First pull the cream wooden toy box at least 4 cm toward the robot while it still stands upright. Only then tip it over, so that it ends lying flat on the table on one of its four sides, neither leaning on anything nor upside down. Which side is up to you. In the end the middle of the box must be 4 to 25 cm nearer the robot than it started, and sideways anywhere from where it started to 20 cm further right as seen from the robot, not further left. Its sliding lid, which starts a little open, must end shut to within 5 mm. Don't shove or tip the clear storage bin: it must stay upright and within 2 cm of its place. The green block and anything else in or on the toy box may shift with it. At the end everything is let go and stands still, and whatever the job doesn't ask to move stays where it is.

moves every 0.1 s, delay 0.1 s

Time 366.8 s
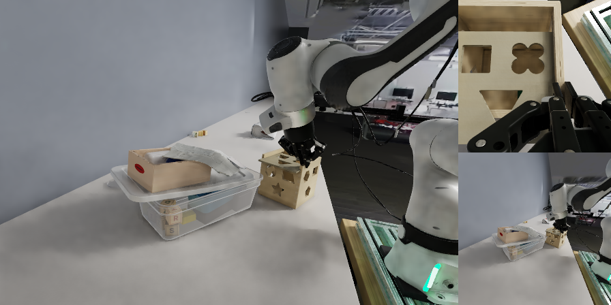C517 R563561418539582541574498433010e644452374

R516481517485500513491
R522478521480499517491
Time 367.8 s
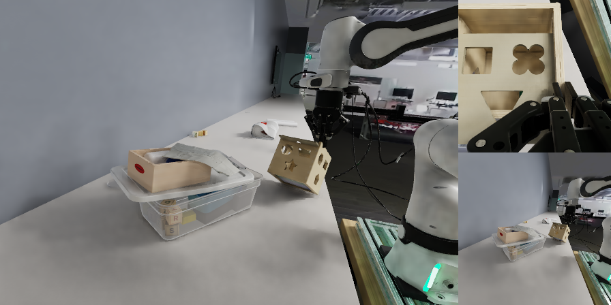C517 R582551437501600497574497433010e680468372

R522500530477498523491
R523503531477498522491
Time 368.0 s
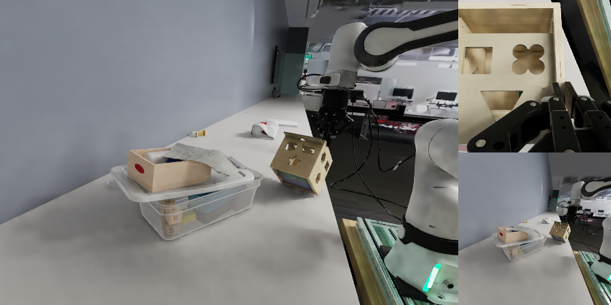C517 R587552443488598484575498434010e684472373

R524505533477498521491
R524508533477498521491
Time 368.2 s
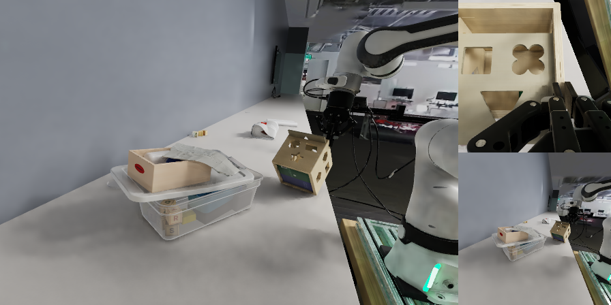C517 R591553446480595476575499434010e686473375

R524510534477498520491
R523513534477498519491
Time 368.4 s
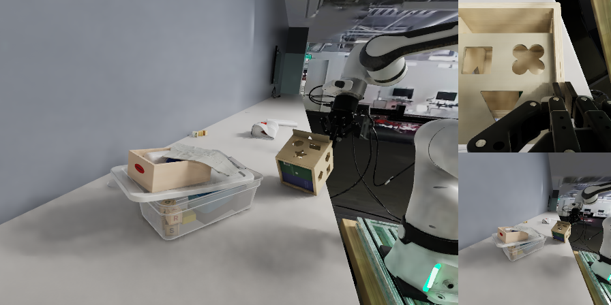C517 R595555450470589466575500433010e688475379

R521515534478498518491
R515510526484498513491
